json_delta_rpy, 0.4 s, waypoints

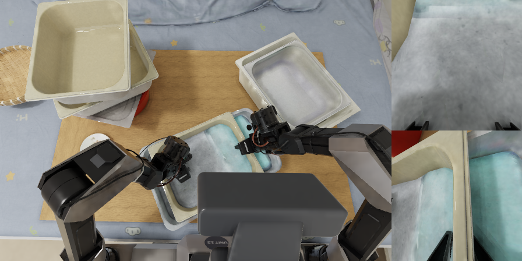R 322 -106 83, 7 43 -90, 39 -84 -37, 16. L 271 87 42, 23 -35 -91, -86 -50 -2, 45. Camera 178 52 763, 29 0 -96, -1 -100 0

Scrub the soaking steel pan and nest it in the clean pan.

{"right": {"position": {"x": -0.1, "y": 0.1, "z": 0.3}, "grip": 0.00}, "left": {"position": {"x": -24.8, "y": 14.1, "z": 73.1}, "rotation": {"roll": 2.1, "pitch": 3.0, "yaw": -1.4}, "grip": 0.30}}
